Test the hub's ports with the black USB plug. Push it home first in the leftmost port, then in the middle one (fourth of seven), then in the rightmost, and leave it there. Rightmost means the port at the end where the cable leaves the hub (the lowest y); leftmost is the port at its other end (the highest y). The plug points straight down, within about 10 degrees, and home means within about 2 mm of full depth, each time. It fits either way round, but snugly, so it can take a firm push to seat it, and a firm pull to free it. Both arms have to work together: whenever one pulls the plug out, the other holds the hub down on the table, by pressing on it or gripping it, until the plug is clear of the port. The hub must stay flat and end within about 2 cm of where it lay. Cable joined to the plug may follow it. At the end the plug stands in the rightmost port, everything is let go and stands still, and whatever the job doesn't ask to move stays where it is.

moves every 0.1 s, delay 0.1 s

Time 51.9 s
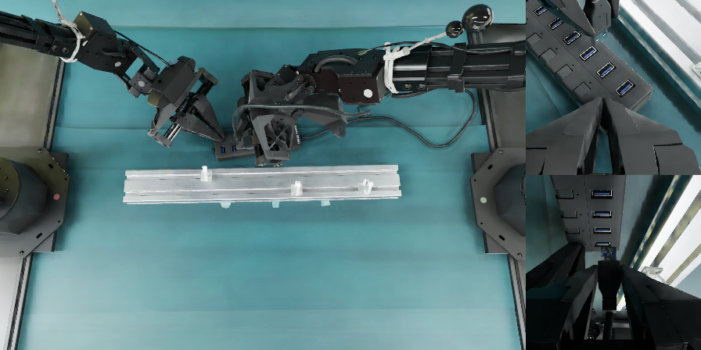C575 R490653308451587491515499401014 L478664314569556454443502418000

R514499503501501503490 L497488499499501504500
R513500504 L500483500499501503500
R508500505 L504477502
R504500505 L504478502
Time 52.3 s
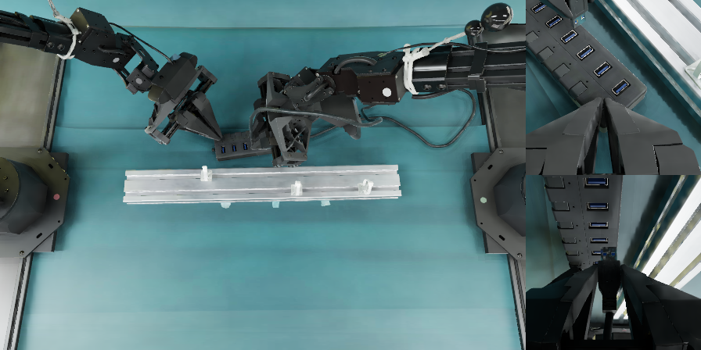C575 R495655308450586492515499401014 L477662314566558453443498418000

R501500504 L503480501
R500499504 L502483501
R500500504 L502491502
R500502505 L502498502
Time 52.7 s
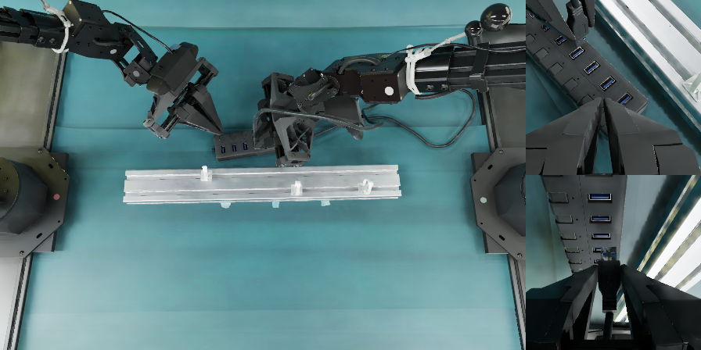C575 R496656309449586492515500401014 L478657314566558453443498418000

R501503505 L502502502
R501503504 L502503501
R500502503 L501504501
R500502503 L501503501
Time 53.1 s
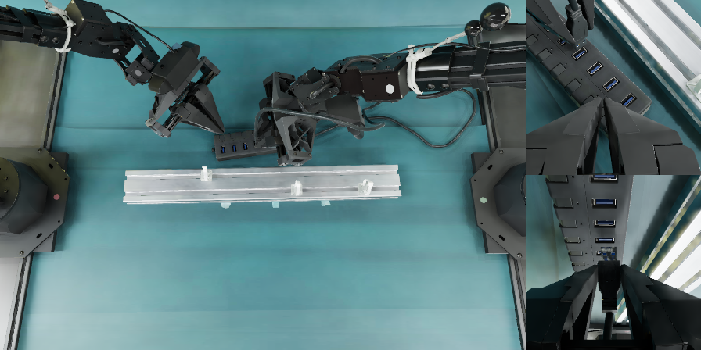C575 R497657309448585492515500401014 L479657315566558452443498418000

R500501502 L501502501
R500502502
R500502502
R499501502
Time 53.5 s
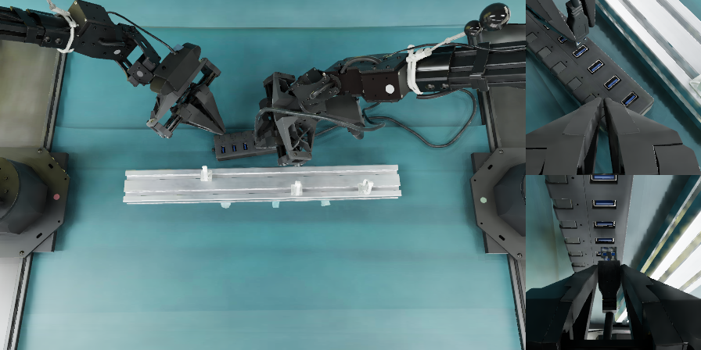C575 R497657309448585492515500401014 L479658315566558452443498418000

R499501502
R500501502
hold
hold
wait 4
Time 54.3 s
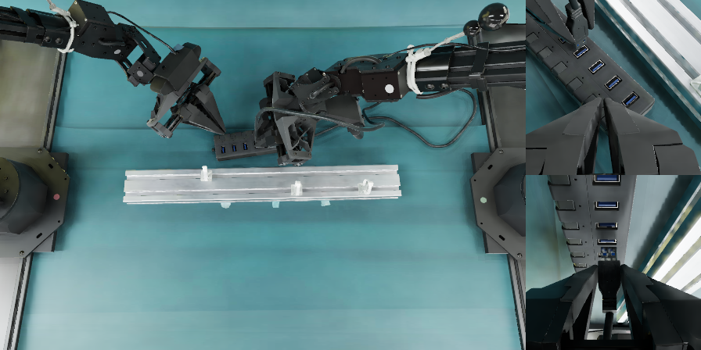C575 R497657310448585493515500401014 L479658315566558453443498418000

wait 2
R501502499 L504502499
R502504499 L508503498
R502505499 L511505497
R501505499 L512506497
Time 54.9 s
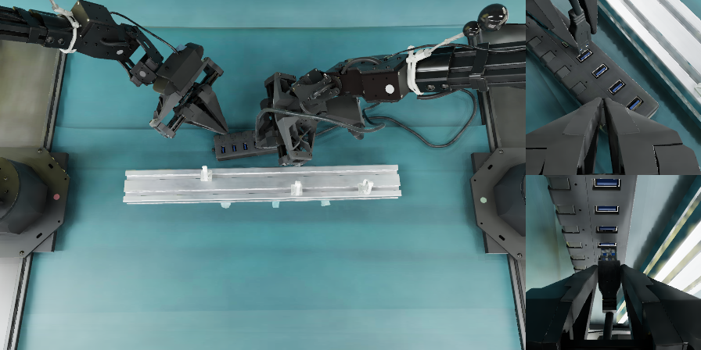C575 R497658310448585493515501401014 L481658315567558453443499418000

R500505500 L511507497
R499505500 L511507498
R500506500 L511508498
R500507500 L512507498
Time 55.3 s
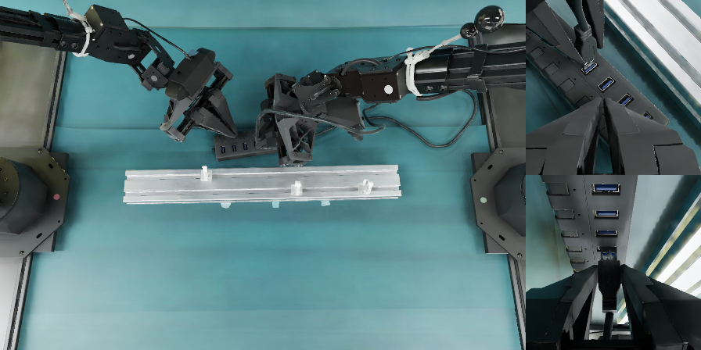C575 R497658310447585493514500401014 L485660314567558453443499418000

R501511500 L509508498
R502515500 L505508498
R504517499 L501508499
R506519498 L499508499
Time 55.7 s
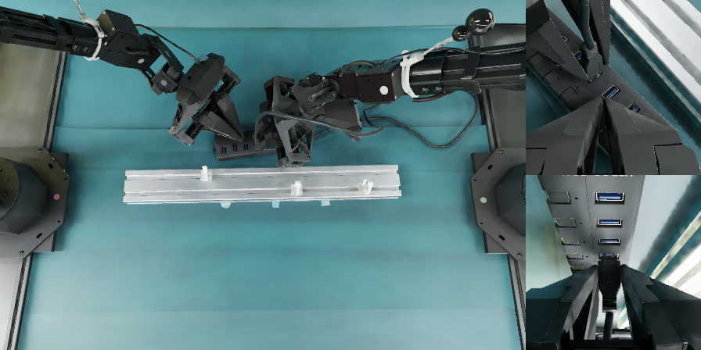C575 R496661310447584493515501401014 L488662313567558453443499418000

R507518498 L499507499
R507516498 L497508498
R508516498499500497490 L495509498
R506514498499500496490 L495508498
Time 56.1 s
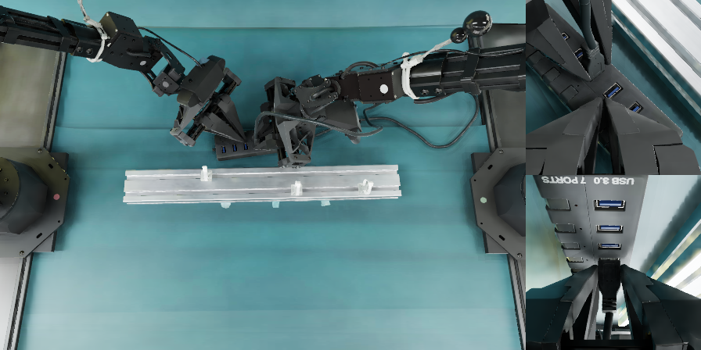C575 R496661310444583493514501401014 L488664313567558453443500418000

R505511498499500496490 L494508497
R504508498500499496490 L493509497
R503506499500499496490 L493510497
R504506499499499497490 L492511497499499503500
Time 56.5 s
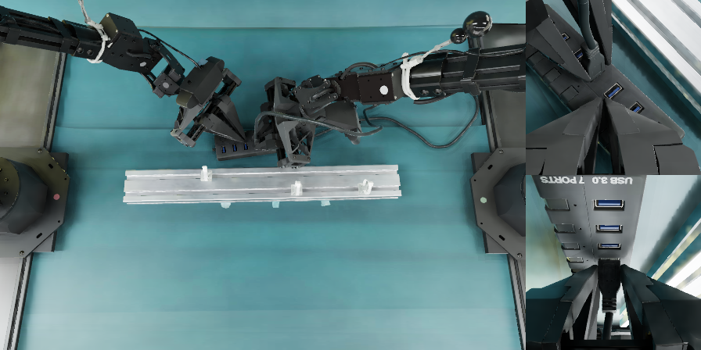C575 R496661310445583494513501401014 L488664313568557453443501418000

R504507499499499497490 L492510497499499503500
R504507499 L492511497499500503500
R504507498 L492511497499500504500
R504507499 L493510497499500503500
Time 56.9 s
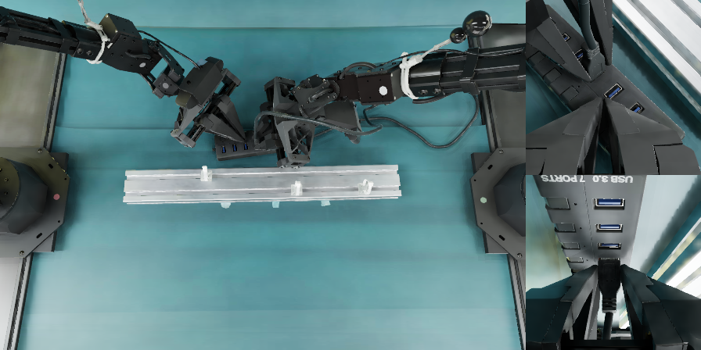C575 R496661310446584493514501401014 L488664313568556454443501418000

R504507499 L493510497499500503500
R504507499 L492510497499500504500
R504507499 L492510497499500504500
R504507499 L492510497499500503500
R504507499 L492510497499500503500
R504507498 L493510497499500504500
R504507498 L492510497499500504500
R504507498 L493510497499500503500
R504507498 L492510497499500503500
R504507499 L493510497499500504500
R504507498 L492510497499500504500
R499498501 L491512496499500503500
R494489502 L490513496499500503500
R491481503 L490514496499500504500
R489472504 L490513495498500504500
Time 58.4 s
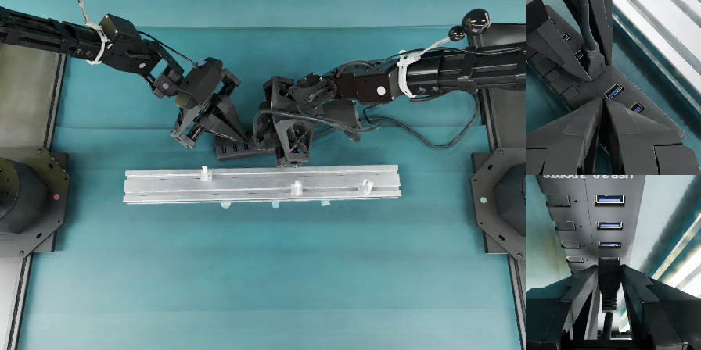C575 R496661310449585492514499401014 L488664313569556454443502418000

R490467504 L490513495499501504500
R491463504502500503490 L490513495499501504500
R492467503502500504490 L490513495499501504500
R493474502502500504490 L490513495499501505500
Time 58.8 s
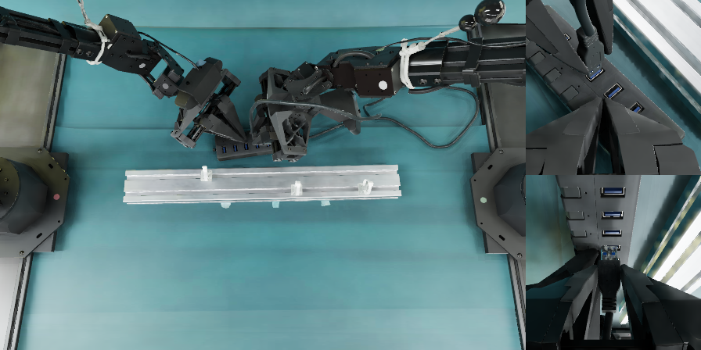C575 R495655311451587491514498401014 L488664313569556454443502418000

R506482501501500503490 L491511497499500504500
R517486500500501503490 L492510497499500505500
R530490499 L492510497499500505500
R537493499 L492510497499501504500
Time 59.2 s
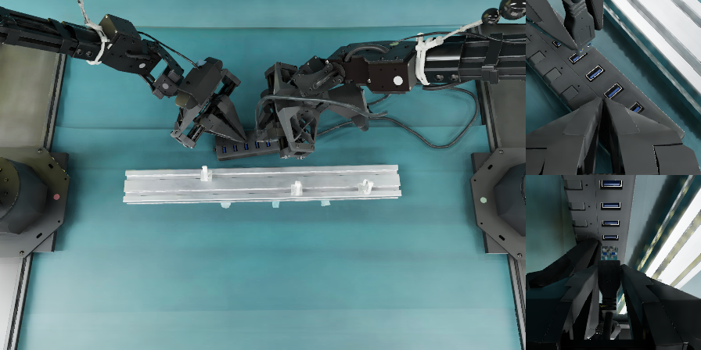C575 R499652311450586492515499401014 L488664313569556454444502417000

R526494499 L492510497499501504500
R519498500 L496497498499501504500
R516504501 L498486500499501504500
R513503501 L500483501
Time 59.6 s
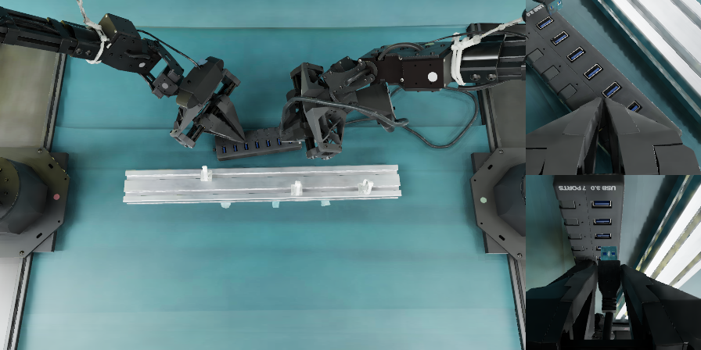C575 R509653310449586492514499401014 L488664313567558453443499418000

R508503503 L505478504
R504502502 L506479504
R502503502 L506481505
R502503502 L505485504
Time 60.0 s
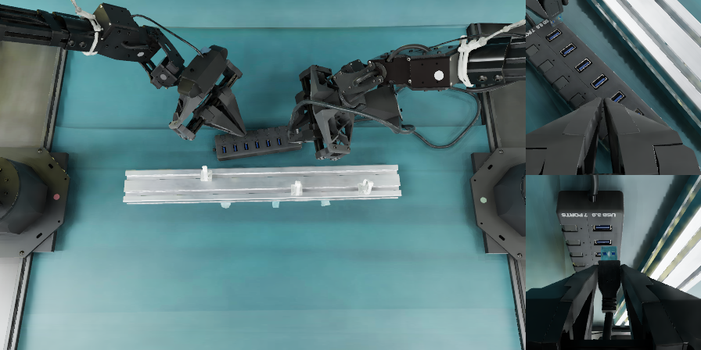C575 R512655311449585492514499401014 L489658314566559453443498418000

R501504502 L505492504
R501504501 L505497504
R502506501 L505501504
R502506501 L505505504
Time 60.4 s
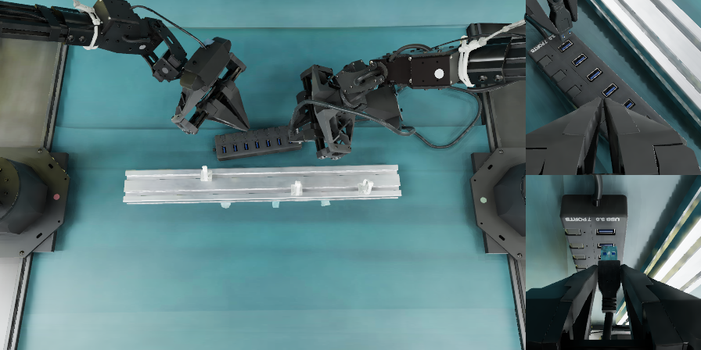C575 R512656312448585492514500401014 L491656316566558453442499418000

R502505501 L504505504
R502504500 L502506502
R501503500 L501506501
R500503500 L500504501
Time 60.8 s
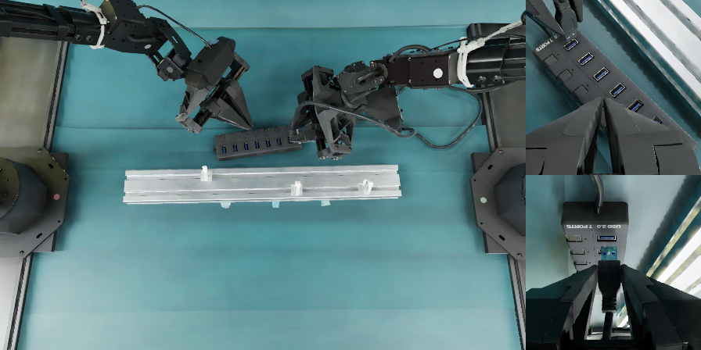C575 R513657312448585492514500401014 L492657316566559453442499418000

R500503500 L500503501
R501502499
hold
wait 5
R501503500
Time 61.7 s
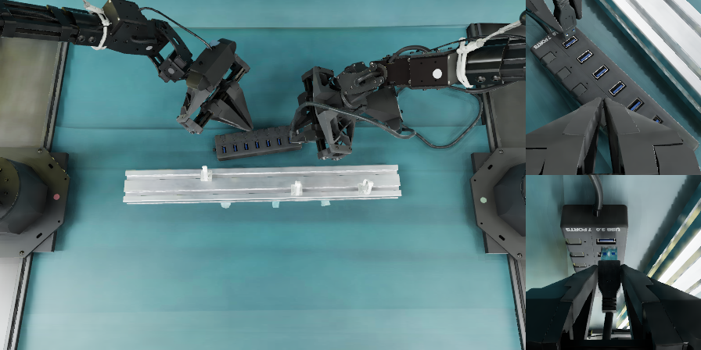C575 R513657312448585492514499401014 L492658316566558453442498418000

R503506500
R502507500
R501506500
R500505501
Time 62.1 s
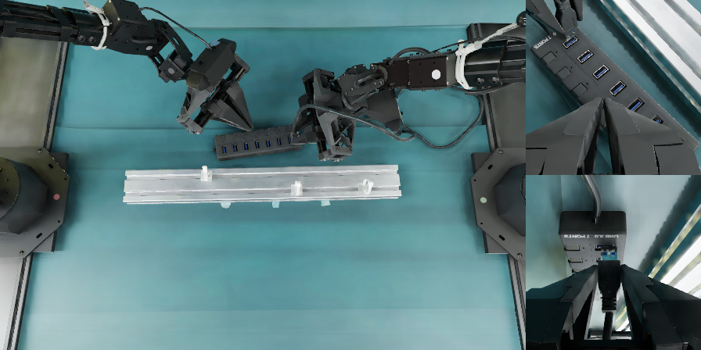C575 R513658312448585492514499401014 L492658316566558453443498418000

R500505501
R500506501
R501508500
R502512501
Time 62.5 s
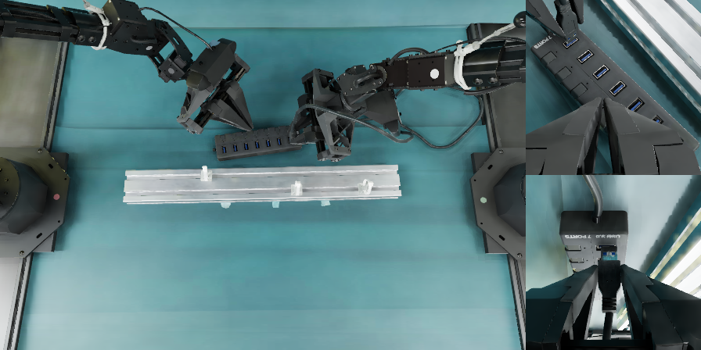C575 R513659312447584492513499401014 L492658316566559453443498418000

R503516500
R505518499
R507518498
R507517498
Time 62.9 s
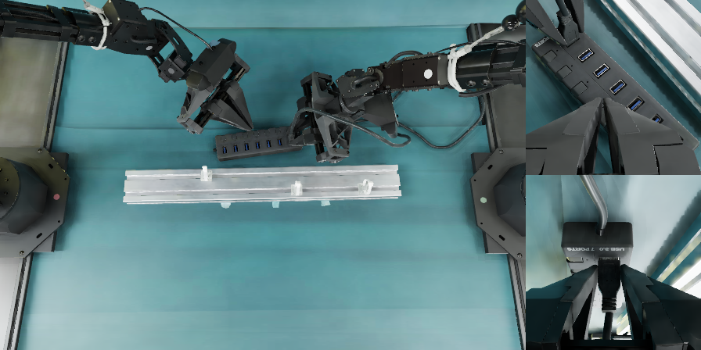C575 R512661312446584492514500401014 L492658316566559453443498418000

R508517498
R509517497499500496490
R507511498499500496490
R504505499499500496490
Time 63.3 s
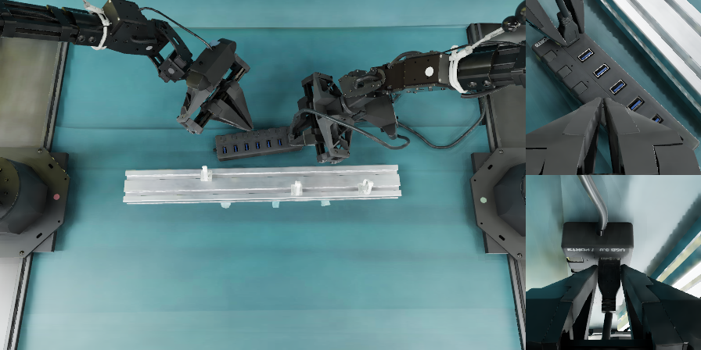C575 R512661312444583493513501401014 L492658316566559453443498418000

R504506499500499496490
R504506500500499496490
R505509499499499496490
R504507499
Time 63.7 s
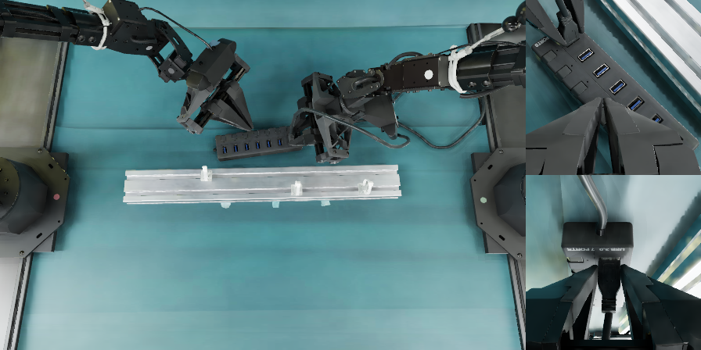C575 R512661312446584493513500401014 L492658316566559453443498418000

R504508499
R505508499
R504507499
R505508499
R505508499
R505508499
R505508499
R504508499
R505508499
R504508499
R500501501500499498521
R496494502500499498521
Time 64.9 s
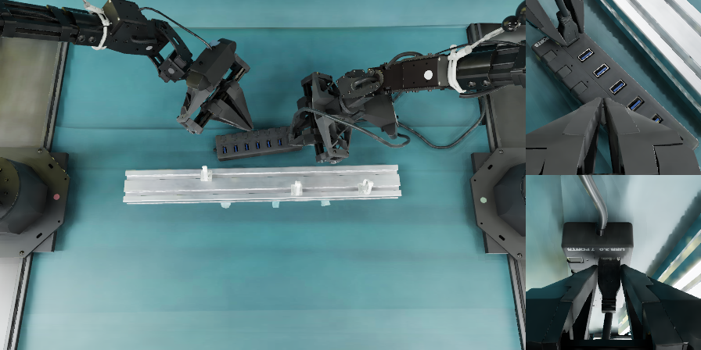C575 R513661312447584493513500401016 L492658316566558453443498418000

R495492502500499498532
R492489503500499500519
R498488505500499501510 L495492504
R505487506 L490486506
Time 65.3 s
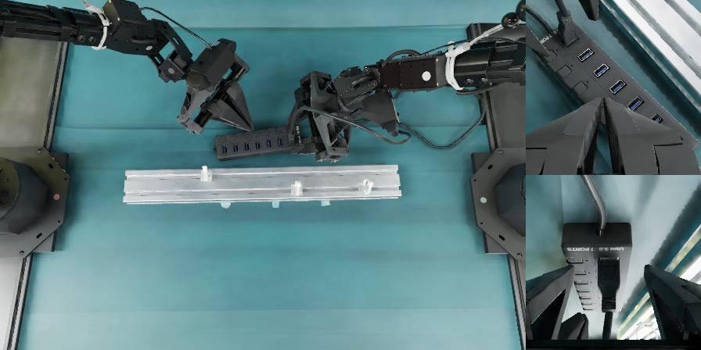C575 R513661312450586491514498401049 L492658316566559452442498418000

R513484511501501502500 L487479510
R521483514 L485476512
R522483522501503501500 L484477510
R520483531500506501500 L484478509
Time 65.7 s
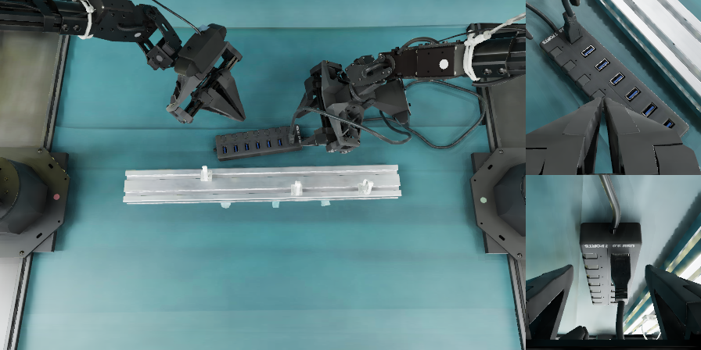C575 R518657316449586492513499401050 L488652319566558452442499419000

R512488523501504501500 L489485505
R506488527501505501500 L490487505
R502485530501505501500 L489487505
R499483535501506501500 L489485506
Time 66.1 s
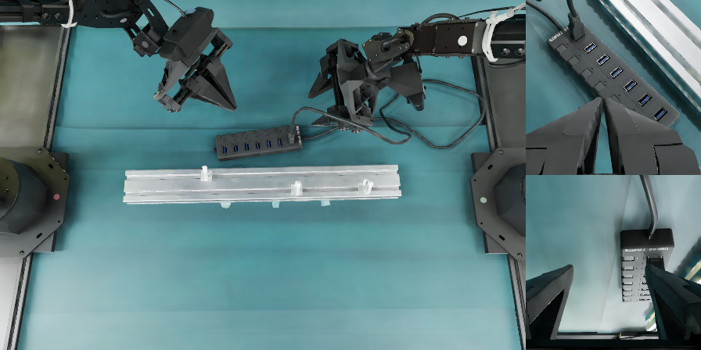C575 R523655325449586495507498400050 L484647322565558452442499419000

R497481538501508501500 L489485507
R496483535501507501500 L491486506
R495484530501505501500 L492487505
R496486525501505501500 L493489505
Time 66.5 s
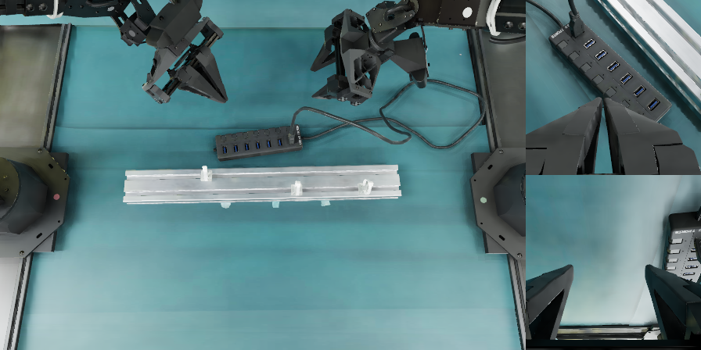C575 R523650336449586500498499400050 L481643323565559452442498419000

R496489517500503501500 L495491504
R496491514501502501500 L498493503
R496490514501502501500 L499495503
R496490514 L500496502
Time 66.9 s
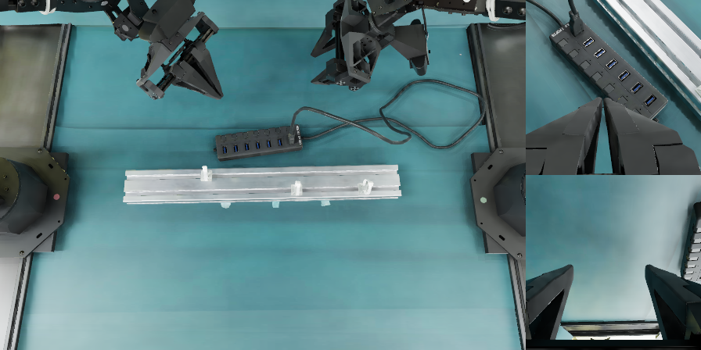C575 R523648341449586502495499400050 L480642324565559452442498419000

R496491513501502501500 L500497502
R496491512501503501500 L500496502
R496491512 L500497502
R496490512 L500497502
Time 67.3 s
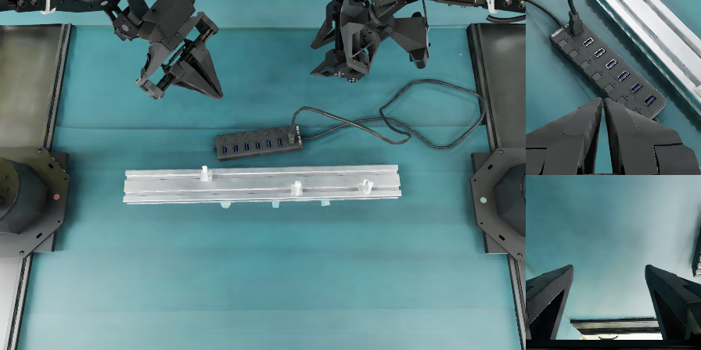C575 R523646344449586503492499400050 L480642324565559452442498419000

R497492510 L500496502
R496493507 L500497502
R496494505 L500497502
R496494504 L500497502
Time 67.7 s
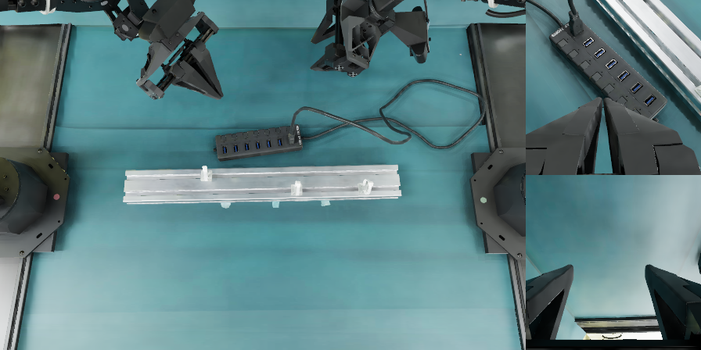C575 R523645346449586503492499400050 L480642324565559452442498419000

R496495504 L500497502
R496495504 L500496502
R497495503 L500497502
R498496502 L500498502
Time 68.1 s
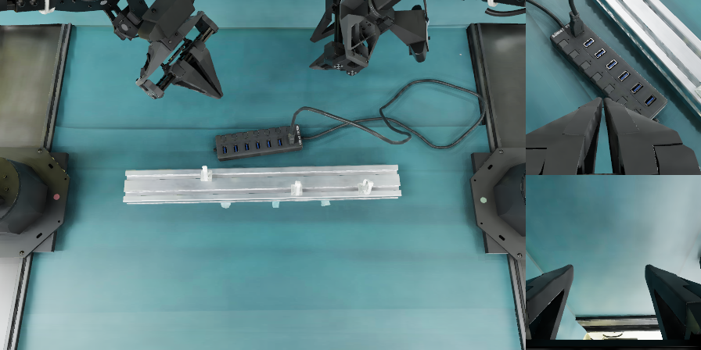C575 R523645347449586504492499400050 L480641324565559452442498419000

R498496503 L500498502
R498496503 L500498502
R498496503 L500498502
R498496503
R498496503
R498497502
R498497502
R499498502
R499498502
R499498502
R499497502
R499498502
R499498501
R499498501
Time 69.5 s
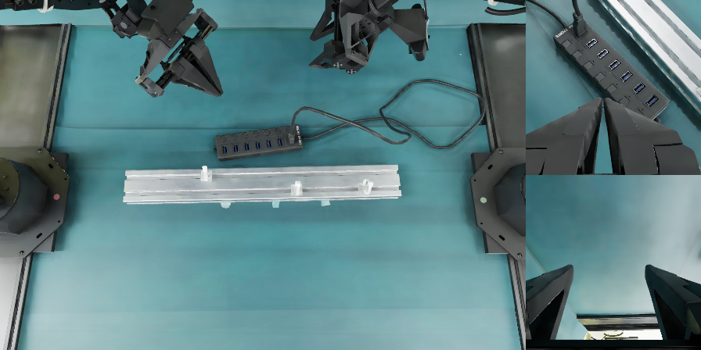C575 R522644347448586504491499400050 L480641325566558452442498418000

hold
hold
hold
hold
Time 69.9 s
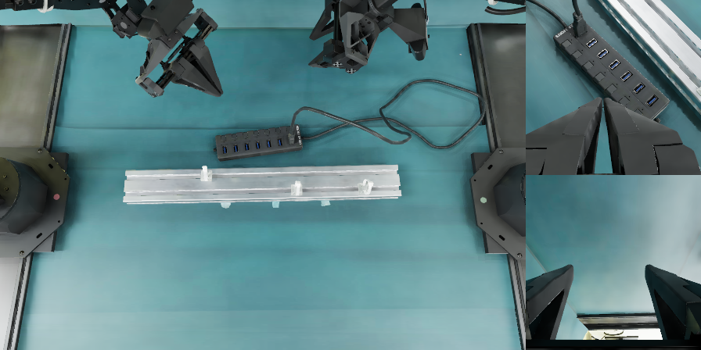C575 R522644347448585504491500400050 L480641325566558452442498418000

hold
hold
hold
hold
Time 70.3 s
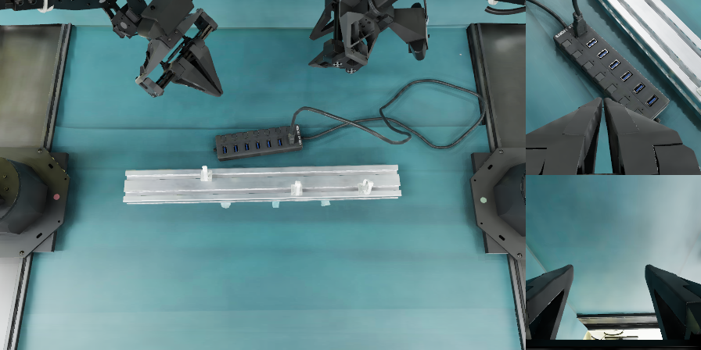C575 R522644347448585504492500400050 L480641325566558452442498418000

hold
hold
hold
hold
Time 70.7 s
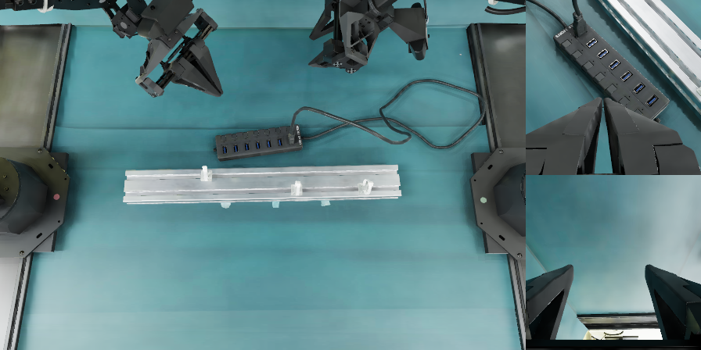C575 R522644347448585504491500400050 L480641325566558452442498418000

done
